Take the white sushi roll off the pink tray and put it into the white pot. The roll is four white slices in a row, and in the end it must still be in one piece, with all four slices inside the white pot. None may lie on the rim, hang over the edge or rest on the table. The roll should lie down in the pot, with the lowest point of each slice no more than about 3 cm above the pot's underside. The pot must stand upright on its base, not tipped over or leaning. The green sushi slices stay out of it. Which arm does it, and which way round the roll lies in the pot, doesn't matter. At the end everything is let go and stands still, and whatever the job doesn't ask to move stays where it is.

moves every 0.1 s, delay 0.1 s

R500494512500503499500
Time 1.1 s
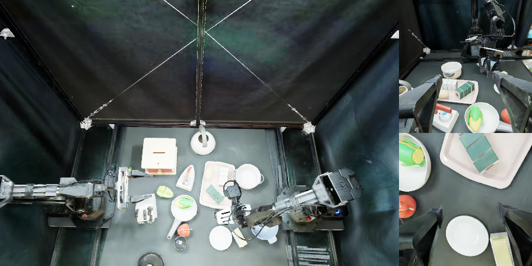C565 R531792292467591527593527524068 L462745310600500506506500400069

R500487524500506499500
R500483534499509499492
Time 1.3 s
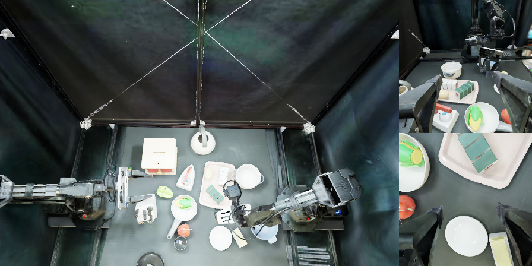C565 R532792294469591527594525523068 L462745310600500506506500400069

R498480537499511499492
R497481538499511499492
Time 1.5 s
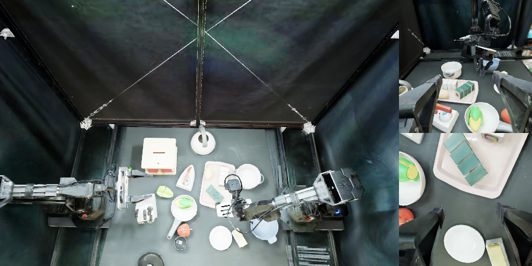C565 R533791300473592529596523517063 L462745310600500506506500400069

R497482538499510498500
R497485539498510497494
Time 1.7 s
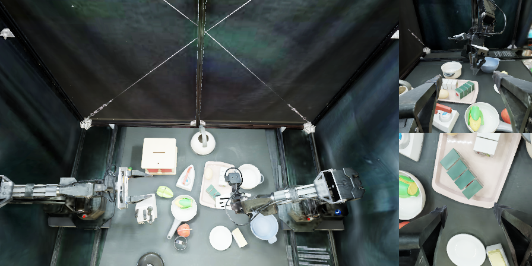C565 R533789307477592530597521511059 L462745310600500506506500400069

R497488539498511497495
R497493540497511496500
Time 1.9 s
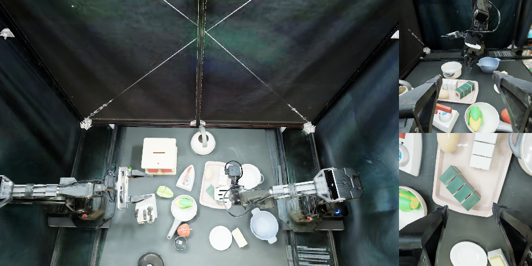C565 R533787314481593531598518504055 L462745310600500506506500400069

R497496539497510495500
R497500537496510494500
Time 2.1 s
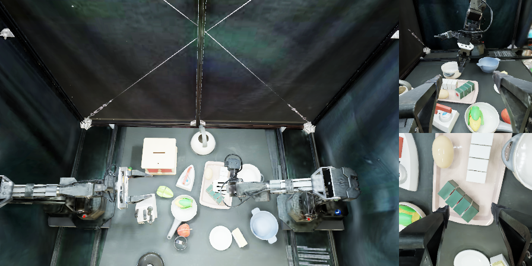C565 R533787321487594530599515497053 L462745310600500506506500400069

R497503533496509495500
R497503524497506496500
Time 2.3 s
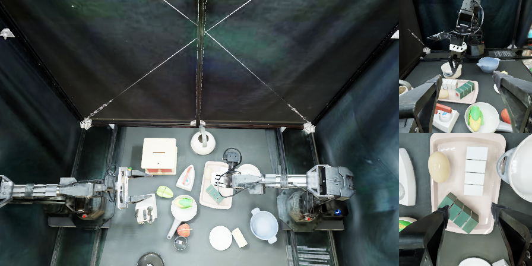C565 R533788327493596528599510491053 L462745310600500506506500400069

R496506516498503497500
R496509509499502497500
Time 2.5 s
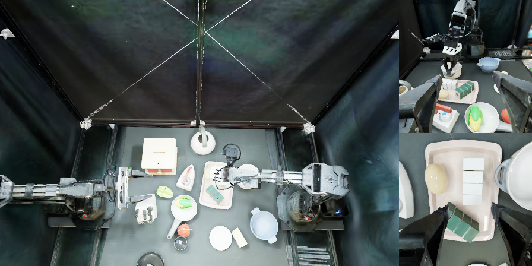C565 R534789331497596527599507486053 L462745310600500506506500400069

R496509507
R496508506500501498500
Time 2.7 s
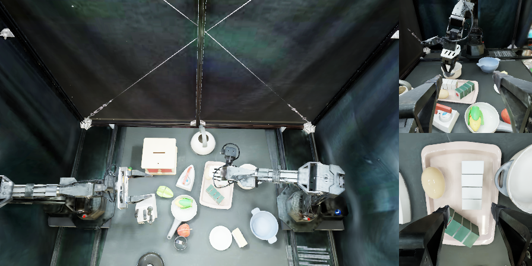C565 R534792332500597526599504486053 L462745310600500506506500400069

R495504506
R495503506500501499500
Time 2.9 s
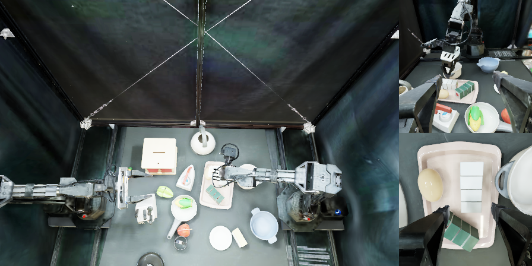C565 R534794333502597525599502485053 L462745310600500506506500400069

R495502505
R495502505500501500500
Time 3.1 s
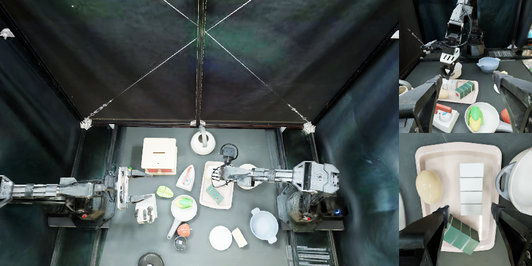C565 R534796333504597525599500485053 L462745310600500506506500400069

R496502505
R495500505
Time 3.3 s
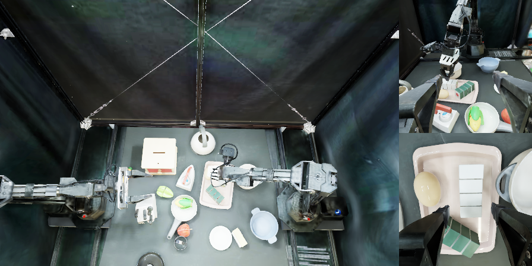C565 R534797334505597525599499484053 L462745310600500506506500400069

R494497504
R495495503
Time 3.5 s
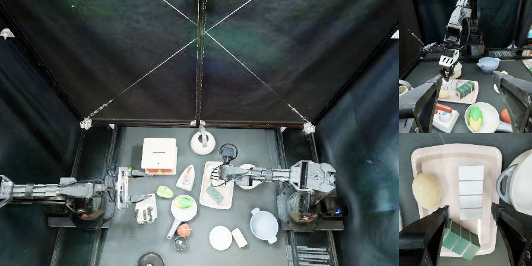C565 R534798334505597525599498484053 L462745310600500506506500400069

R495494502
R494495502
R495494503
R495494502
R495494502
R495494502
R495494502
R495494502
R495495502
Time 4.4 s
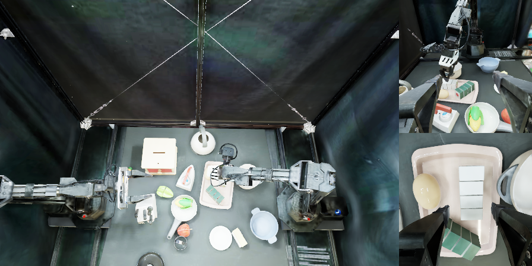C565 R534798334505597525599499484053 L462745310600500506506500400069

R496496502
R498497502
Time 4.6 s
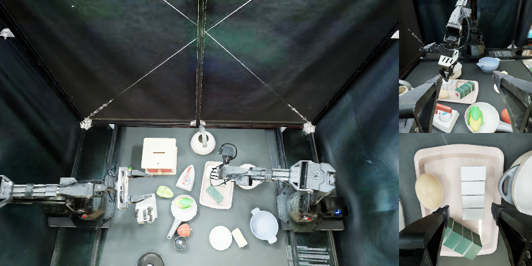C565 R533797334505597525599499484053 L462745310600500506506500400069

R498497502
R499498501
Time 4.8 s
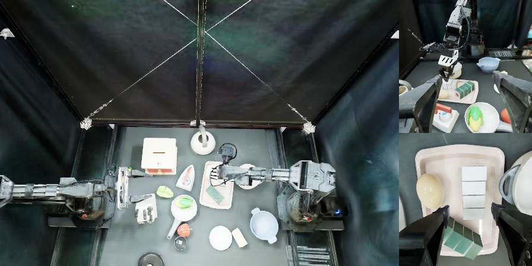C565 R533797334504597525599500484053 L462745310600500506506500400069

R499498501
R499498501
R499498500
R499498501
hold
R499498501
R499498501
R502503502
R507510503500501499500
R507518502
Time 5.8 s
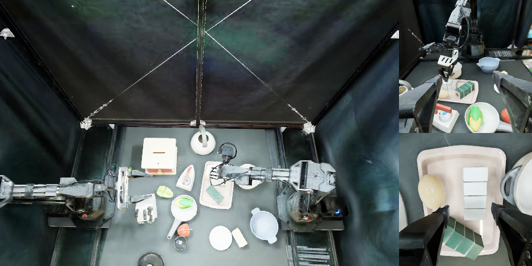C565 R533797335503597525599501484053 L462745310600500506506500400069

R507523501
R505524499
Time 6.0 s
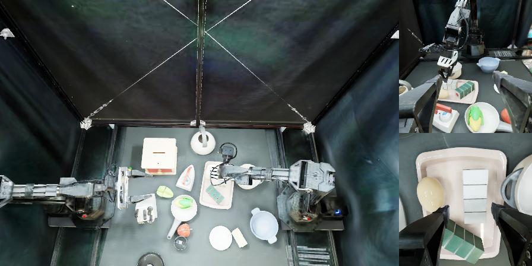C565 R533799336503597525599501484053 L462745310600500506506500400069

R505522499
R506519499
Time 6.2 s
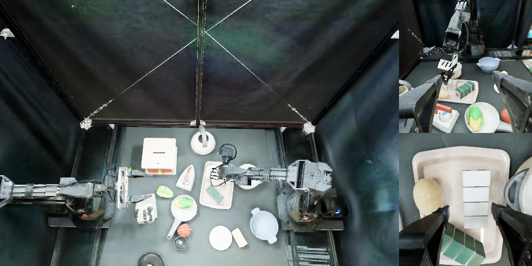C565 R533802336503597525599501483053 L462745310600500506506500400069

R505516498
R506514499
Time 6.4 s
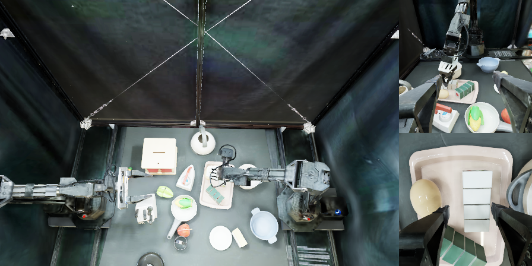C565 R533805336503597525599501484053 L462745310600500506506500400069

R505514498
R506514498
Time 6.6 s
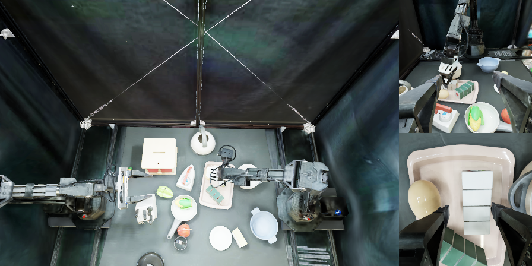C565 R533806336503597525599501484053 L462745310600500506506500400069

R506514498
R506511498500500498468
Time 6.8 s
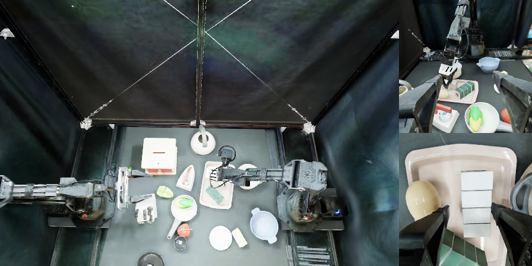C565 R533807336503597525599501484053 L462745310600500506506500400069

R506508498500500498468
R506506498499500499480
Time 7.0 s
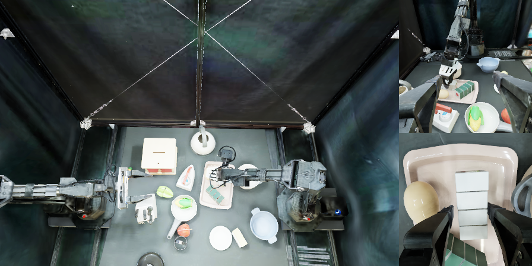C565 R533808336503597526599501483039 L462745310600500506506500400069

R506506498499500498486
R506506497499500498486
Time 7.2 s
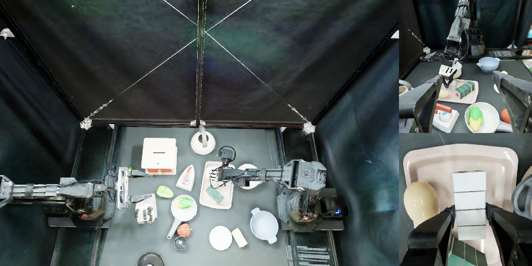C565 R533808336503597526599501483036 L462745310600500506506500400069

R506506497499501498486
R506506498
R506506498
R505506498
R506506498
R506506497
R505506498
R506506498
R505506498
R506506497
R506506497
R506506497
R506506498
R506506498
R505506498
R505491498
R506476497
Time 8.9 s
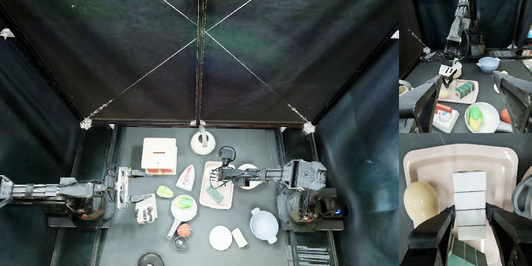C565 R533808336503597525599501483036 L462745310600500506506500400069

R506456498
R504442499
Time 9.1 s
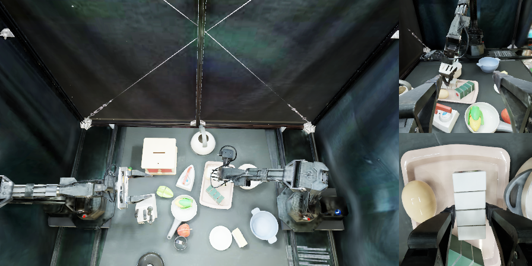C565 R535804335505597525599499483036 L462745310600500506506500400069

R513440499
R522443498
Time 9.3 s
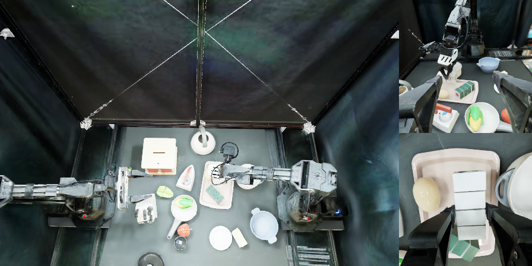C565 R536794335505597525599499483036 L462745310600500506506500400069

R530459498
R533473498
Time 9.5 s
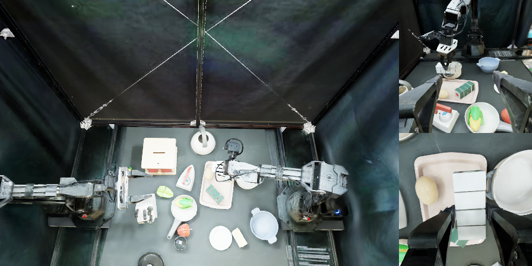C565 R539785335505597525599500483036 L462745310600500506506500400069

R538490497
R540498496
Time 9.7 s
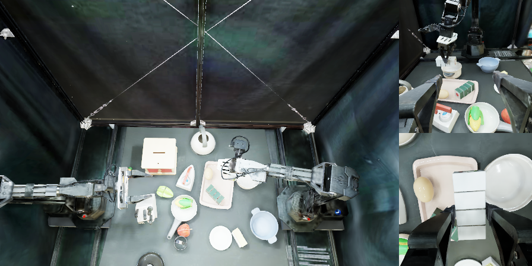C565 R545780335504597525598501483036 L462745310600500506506500400069

R540505497
R536509497
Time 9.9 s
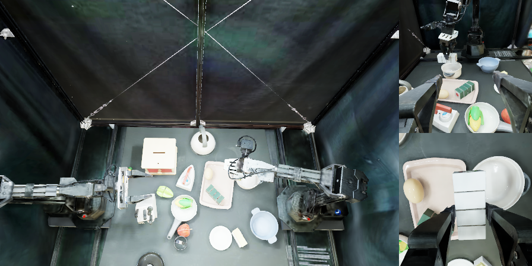C565 R551779335504597525598501483036 L462745310600500506506500400069

R526509497
R518515497
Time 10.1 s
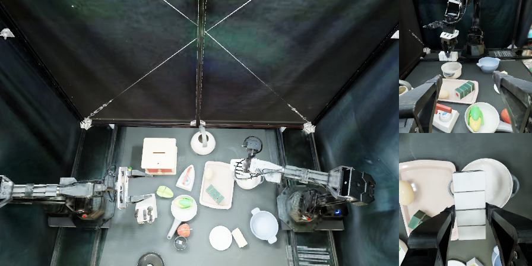C565 R557779335504597525598501482036 L462745310600500506506500400069

R513518498
R511519498
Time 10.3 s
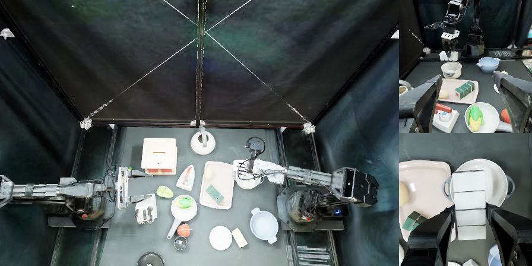C565 R559781334503597525598501482036 L462745310600500506506500400069

R509517499
R509515499
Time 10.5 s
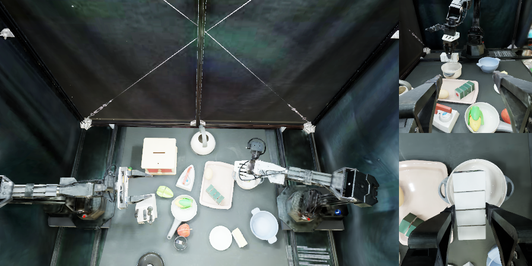C565 R560783334503597525598501483036 L462745310600500506506500400069

R508513499
R508512499
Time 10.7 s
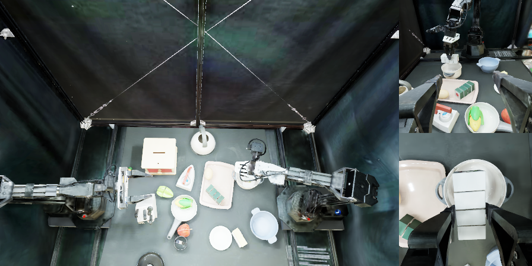C565 R561785334503597525599501483036 L462745310600500506506500400069

R507512498
R507513499
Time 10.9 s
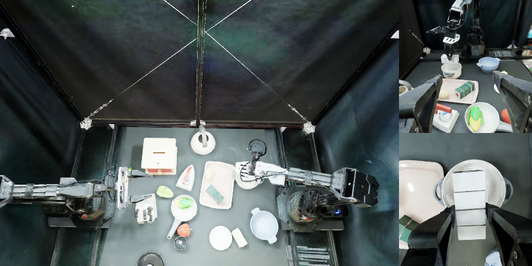C565 R562786334503597525599501483036 L462745310600500506506500400069

R507511499
R506509499
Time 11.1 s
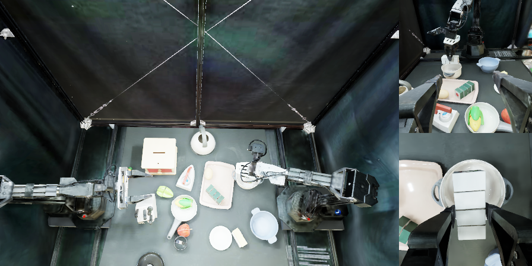C565 R562788334503597525599501483036 L462745310600500506506500400069

R505506499
R504506498
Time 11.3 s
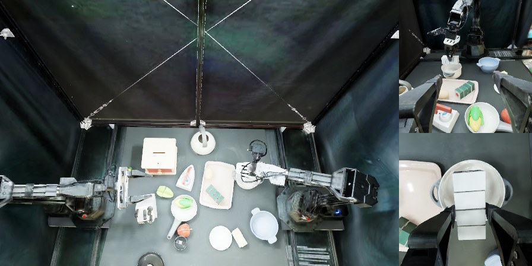C565 R563788334503597525599501483036 L462745310600500506506500400069

R504505498
R504505498
R504505499
R503505499
R504505498
R504505498
R504505498
R504505499
R504505498
R504505498
R506512499
R508519499
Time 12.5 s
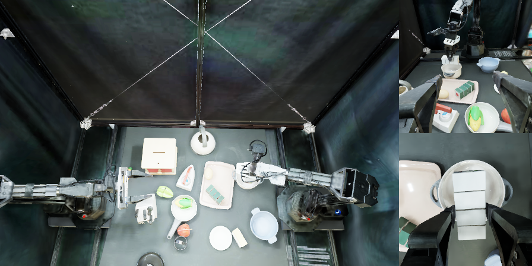C565 R563788334503597525599501483036 L462745310600500506506500400069

R507525499
R507528498
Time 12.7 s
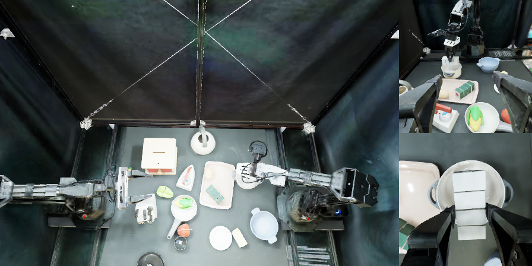C565 R564791334503597525599502483036 L462745310600500506506500400069

R506532498
R505535498
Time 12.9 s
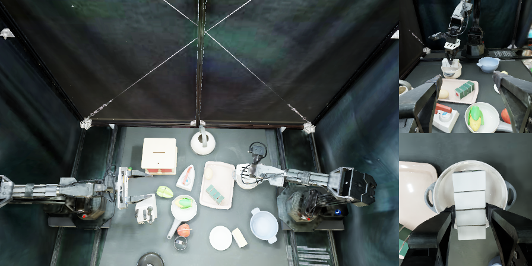C565 R564794334503597526599502483036 L462745310600500506506500400069

R505535498
R505533498
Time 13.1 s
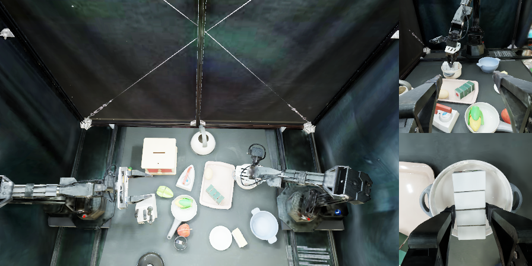C565 R564800335503597526598502483036 L462745310600500506506500400069

R506527497
R506522497
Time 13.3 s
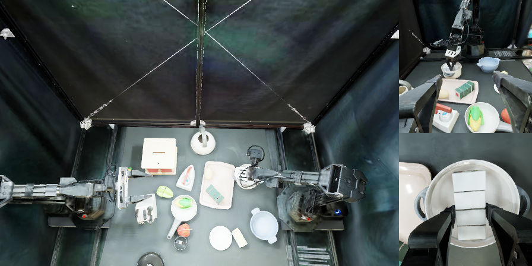C565 R564804335503597526598502483036 L462745310600500506506500400069

R506514497499500498514
R506510497499499498514
